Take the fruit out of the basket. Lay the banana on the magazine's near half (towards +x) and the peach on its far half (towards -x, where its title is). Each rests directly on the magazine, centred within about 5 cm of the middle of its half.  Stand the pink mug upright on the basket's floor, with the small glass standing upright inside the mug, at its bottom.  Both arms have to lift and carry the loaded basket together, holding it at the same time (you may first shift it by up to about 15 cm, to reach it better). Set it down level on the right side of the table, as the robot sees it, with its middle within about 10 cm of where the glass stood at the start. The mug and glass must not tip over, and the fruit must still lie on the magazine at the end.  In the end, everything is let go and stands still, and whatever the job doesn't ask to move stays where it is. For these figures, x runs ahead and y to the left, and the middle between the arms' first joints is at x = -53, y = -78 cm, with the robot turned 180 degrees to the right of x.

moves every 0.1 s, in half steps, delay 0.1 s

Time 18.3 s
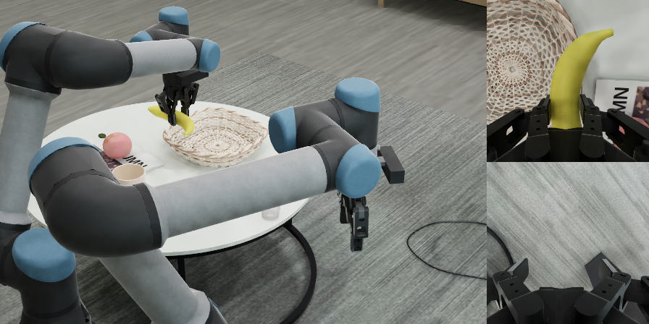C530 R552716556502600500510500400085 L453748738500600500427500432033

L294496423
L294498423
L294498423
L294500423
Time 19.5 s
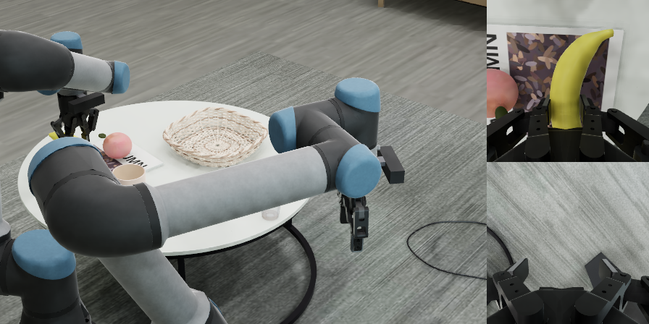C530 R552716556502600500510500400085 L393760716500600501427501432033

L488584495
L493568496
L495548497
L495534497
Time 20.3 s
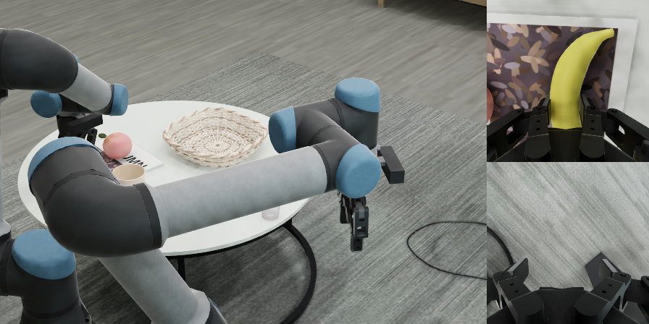C530 R552716556502600500510500400085 L391771715500600501427501432033

L498508499
hold
hold
hold
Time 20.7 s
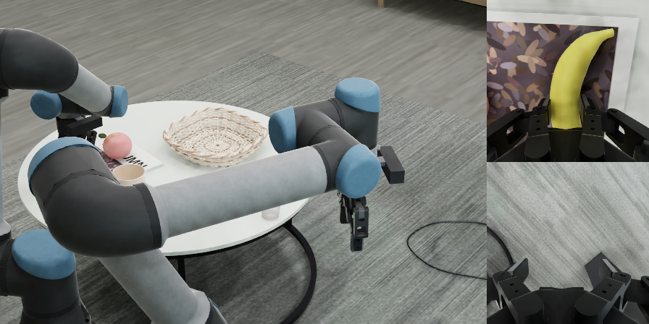C530 R552716556502600500510500400085 L391772715500600500427500432033

hold
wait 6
L502496499500500500517
L500494500500500500517
L500494500500500500517
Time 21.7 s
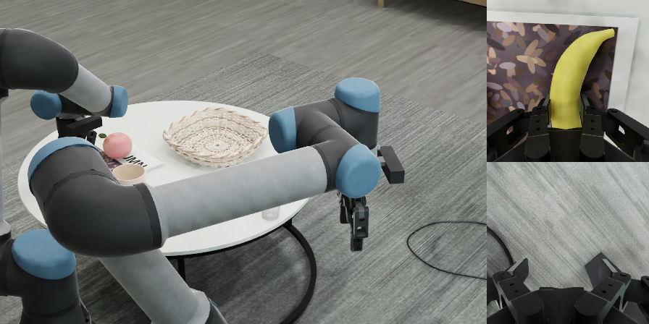C530 R552716556502600500510500400085 L391772715500600500427500432033

L501496502500500500517
L501496502500500500513
L501496504
L501496504
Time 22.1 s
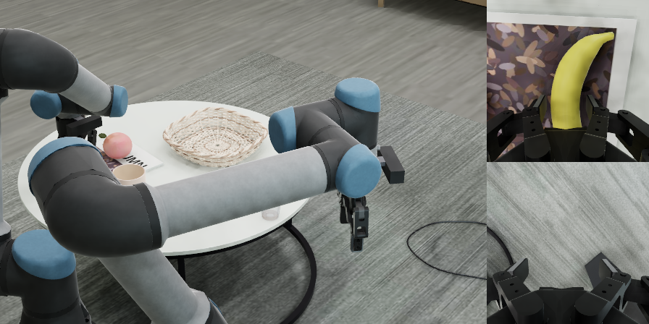C530 R552716556502600500510500400085 L391772715500600499427500432050

L501498504
hold
hold
hold
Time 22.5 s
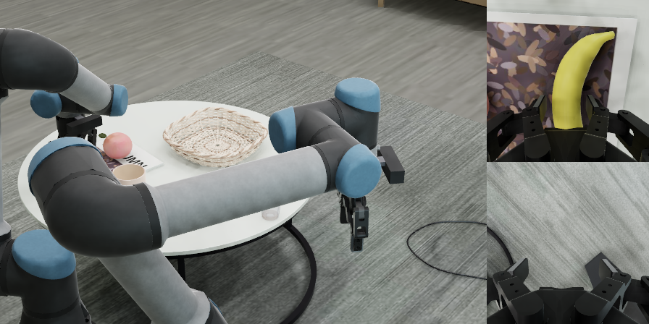C530 R552716556502600500510500400085 L391771715500600500427500432050

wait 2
L500480500
L500458500
L516424477500494500480
L531396456500486500480
L558394420500474500480
L579398392500464500490
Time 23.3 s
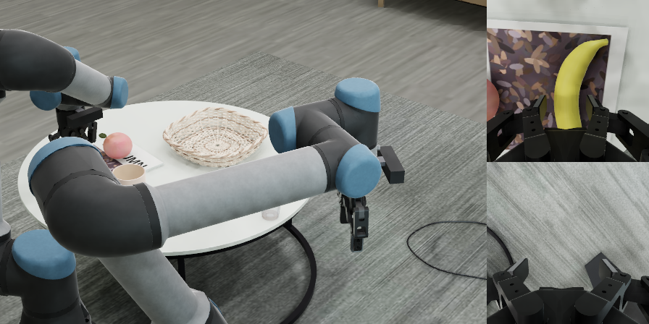C530 R552716556502600500510500400085 L393762713500600500429500429037

L593412369500458500493
L603422353500452500500
L607430346500450500500
L608434341500448500500
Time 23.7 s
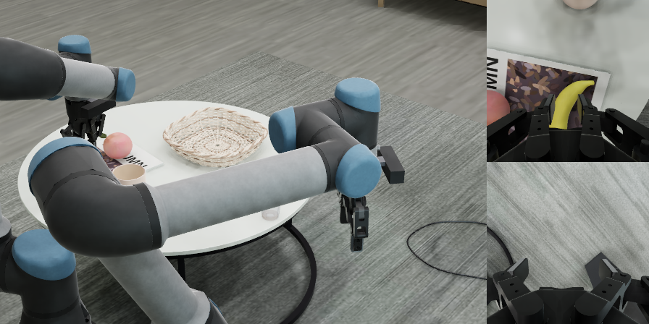C530 R552716556502600500510500400085 L405751698500600500443500418030

L607436339498448501500
L607438339498448501500
L604440342498450501500
L603440347498452501500
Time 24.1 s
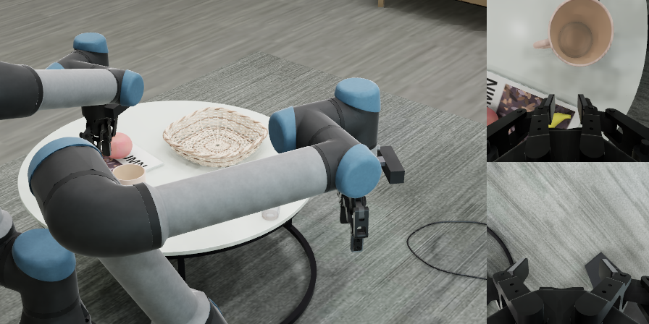C530 R552716556502600500510500400085 L419742679500600500462500408030

L585450369498458501500
L569460392499466502500
L545476424501476502500
L526488453501486502500
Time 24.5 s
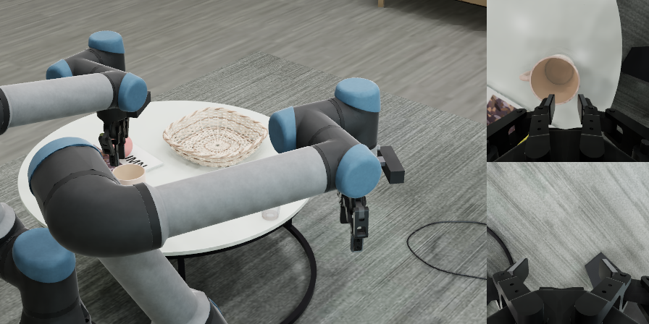C530 R552716556502600500510500400085 L428736666500600500476500403030

L513496473500492500500
L504500486
L500502492
L498504494
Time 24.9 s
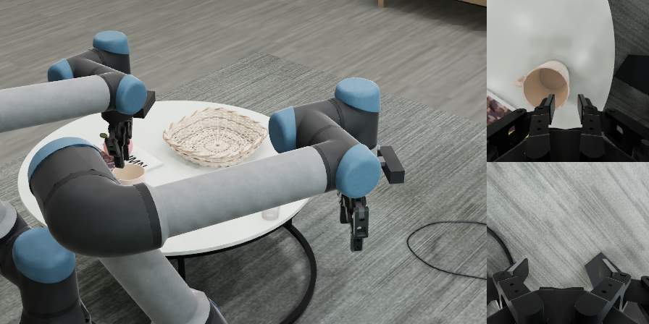C530 R552716556502600500510500400085 L431735662501600501481501402030

L496504495
L497504497
hold
hold
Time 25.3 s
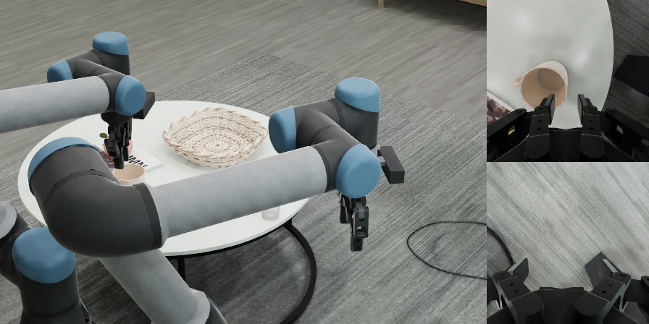C530 R552716556502600500510500400085 L431735661500600500481500402030

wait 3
L501518502
L501538504
L501558504
L501574504
L501574502
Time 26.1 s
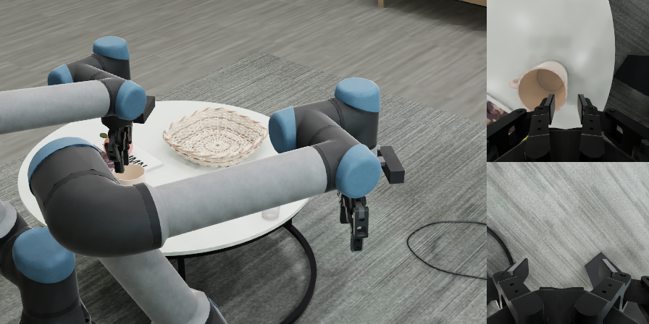C530 R552716556502600500510500400085 L431740661500600500481500402030

L501570502
L500562500
L500556500
L500542500
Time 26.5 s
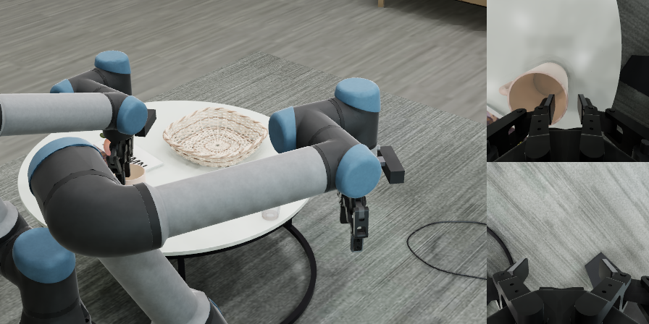C530 R552716556502600500510500400085 L431748661500600500481500402030

L500528500
L501518502
L501510502
L501506502
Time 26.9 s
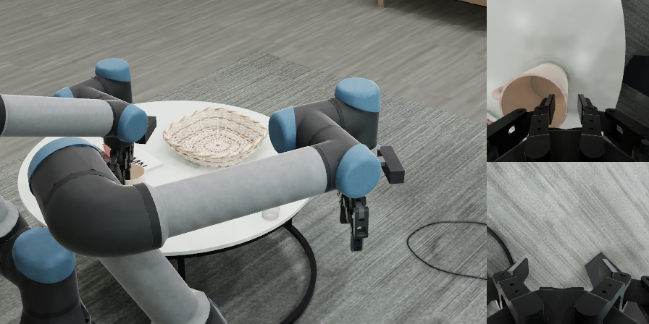C530 R552716556502600500510500400085 L431751661500600500481500402030

hold
hold
hold
hold
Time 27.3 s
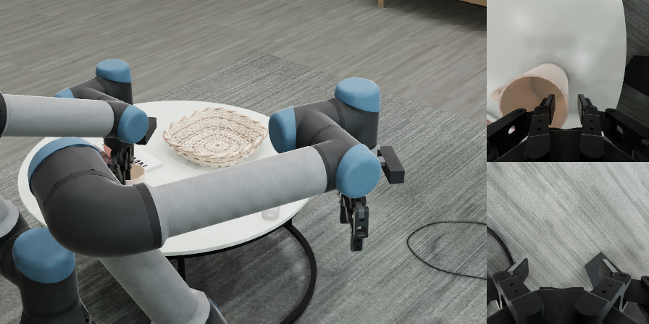C530 R552716556502600500510500400085 L431752661500600500481500402030

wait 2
L500498500500500500470
L500496500500500500470
L500496500500500500470
hold
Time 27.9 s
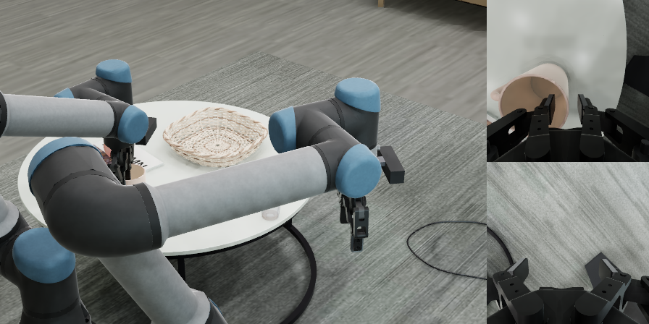C530 R552716556502600500510500400085 L431752661500600500481500402016

L500496500500500500484
L500496500500500500493
L500496500500500500493
L501496502500500500493
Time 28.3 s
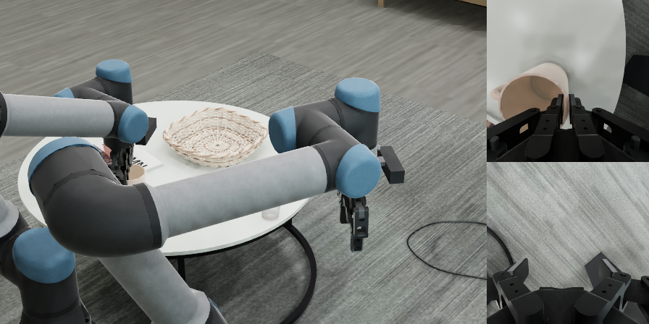C530 R552716556502600500510500400085 L431752661500600500481500402007

hold
hold
hold
L502478501
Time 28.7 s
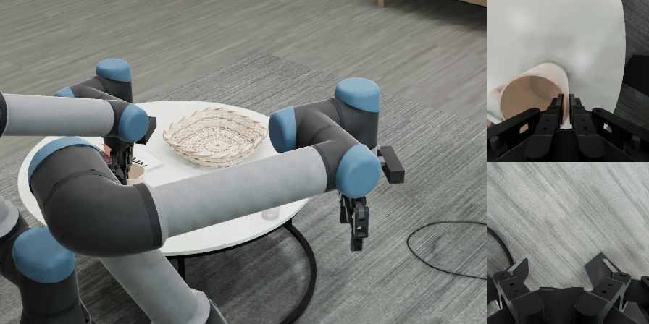C530 R552716556502600500510500400085 L431751661500600500481500402007

L503456503
L520426534
L539404563
L561410603
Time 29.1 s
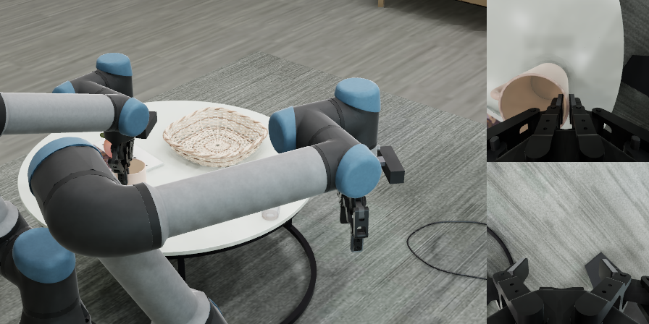C530 R552716556502600500510500400085 L432745663500600500481500402007

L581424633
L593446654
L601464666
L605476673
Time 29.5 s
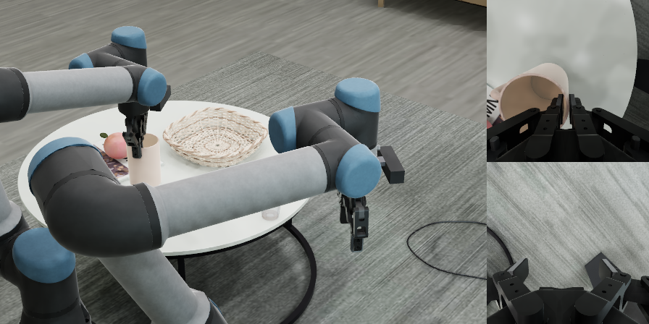C530 R552716556502600500510500400085 L442736679500600500481500402006

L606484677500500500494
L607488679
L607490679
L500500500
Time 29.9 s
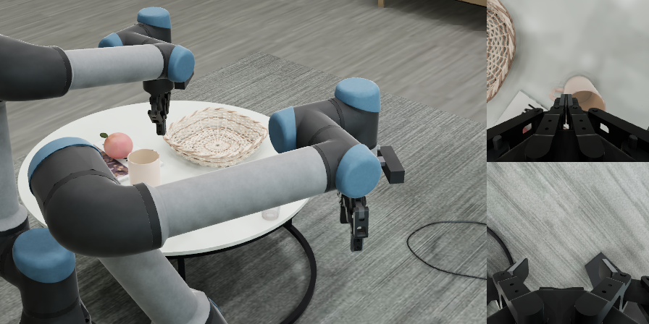C530 R552716556502600500510500400085 L455733701501600500481501402001

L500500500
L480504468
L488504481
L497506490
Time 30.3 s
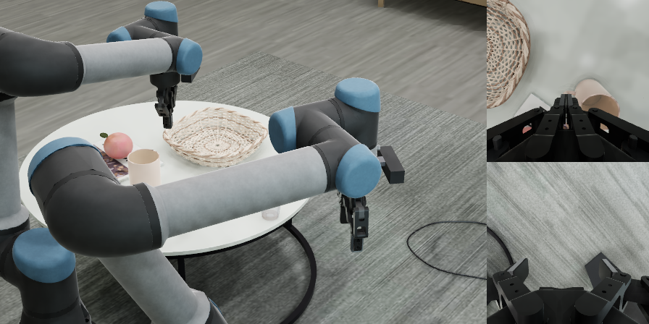C530 R552716556502600500510500400085 L455732701501600500481501402001

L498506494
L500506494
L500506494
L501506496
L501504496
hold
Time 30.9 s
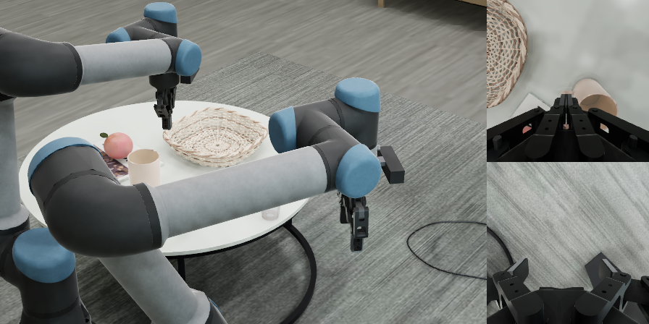C530 R552716556502600500510500400085 L454732701500600500481500402001

hold
hold
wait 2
L485506486502500499529
L472512469502500499529
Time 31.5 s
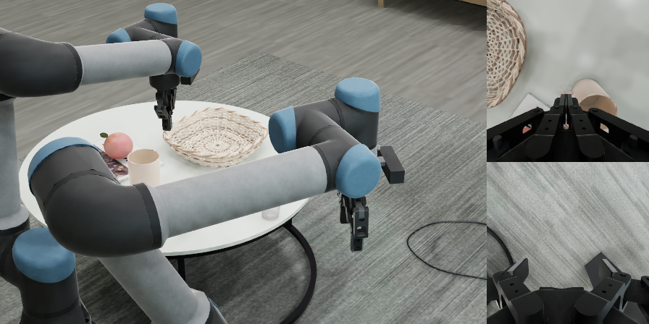C530 R552716556502600500510500400085 L455733700500600500481500402001

L445524433500500500529
L421536402500500500529
L407552383498500501516
L399566375
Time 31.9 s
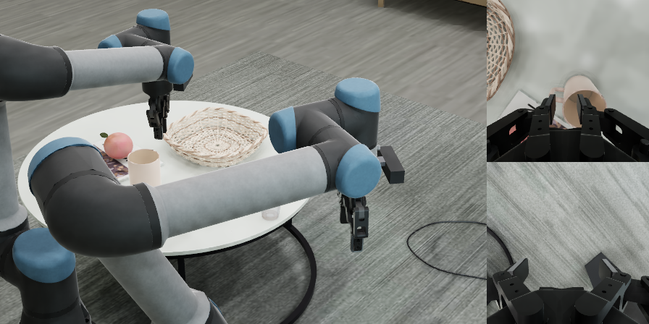C530 R552716556502600500510500400085 L448736692500600500481500402030

L418576399
L439580426
L462576455
L478570475
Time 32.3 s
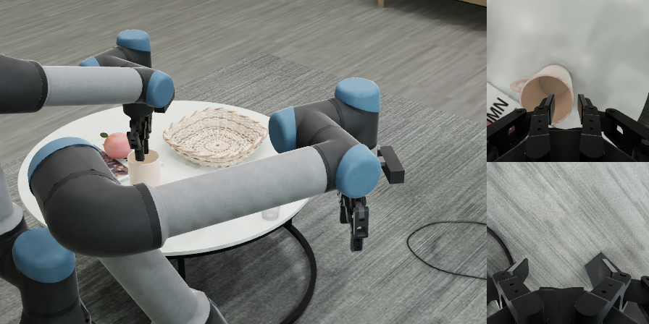C530 R552716556502600500510500400085 L440743681500600500481500402030

L488562489
L493556496
L495542497
L496530499
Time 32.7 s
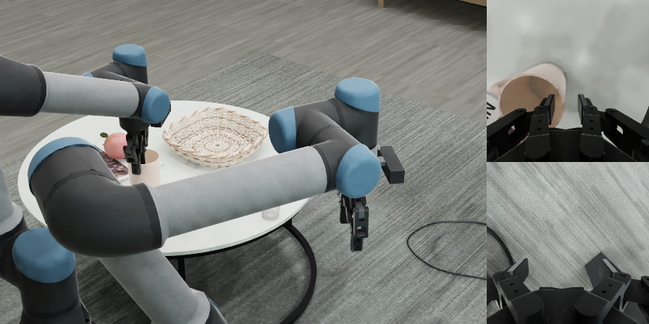C530 R552716556502600500510500400085 L438751679501600500481500402030

L496520499
L496512501
L496508501
L498506501
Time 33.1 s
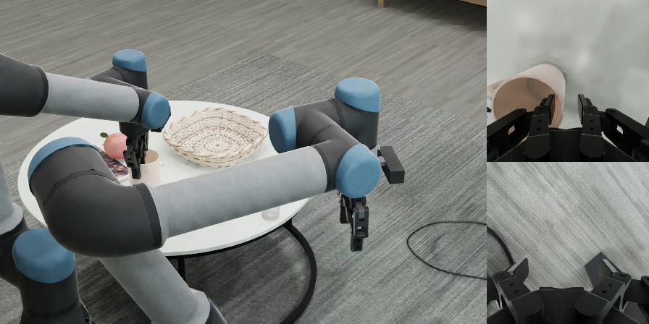C530 R552716556502600500510500400085 L438753679500600500481500402030

hold
hold
hold
hold
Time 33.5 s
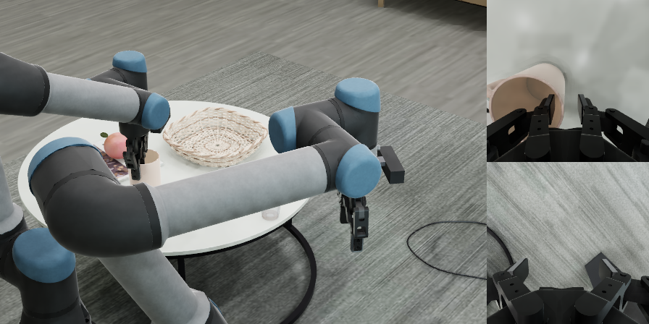C530 R552716556502600500510500400085 L437754679500600500481500402030

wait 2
L500496500501500502470
L500496500501500502470
L500496500501500502470
L502494501
